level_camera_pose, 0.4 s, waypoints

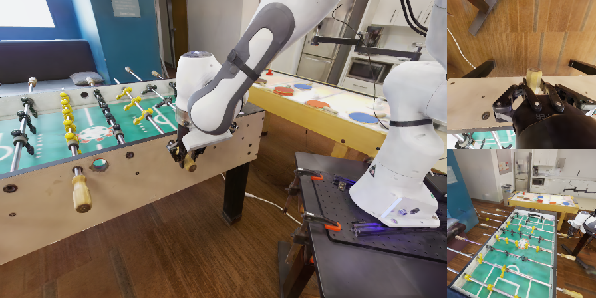R -97 414 533, -11 99 10, -81 -3 -58, 37. Camera 484, 3 55 83, 100 -6 0
R476603383489599510419497442037

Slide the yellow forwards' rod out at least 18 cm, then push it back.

R473603387488599509419495442077
